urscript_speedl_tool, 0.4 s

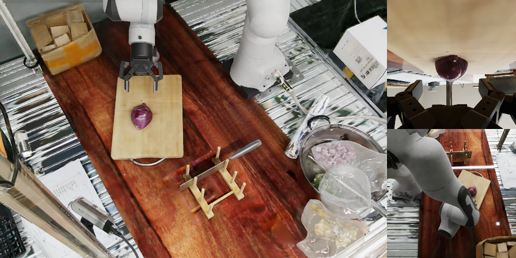R -157 925 657, -1 50 -87, 100 0 0, 85. Camera 1000, 2 88 48, 100 -2 0

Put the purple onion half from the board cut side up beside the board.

speedl(in_tool([-0.001, 0.001, 0.102, 0.00, 0.00, 0.00]), a=5)
rq_move(0)
